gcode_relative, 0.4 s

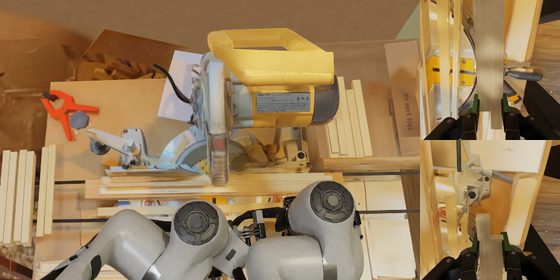R 327 -213 159, -1 5 -100, -100 -9 1, 33. L 314 -46 164, 1 -7 -100, -100 -9 0, 33. Camera 182 -33 1290, 31 -2 -95, -6 -100 0

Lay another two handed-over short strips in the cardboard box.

T1 G91 G1 X1.4 Y0.8 Z-0.3 A0.0 B0.0 C0.0 S0.0
T2 G91 G1 X0.0 Y0.0 Z0.0 A0.0 B0.0 C0.0 S5.4
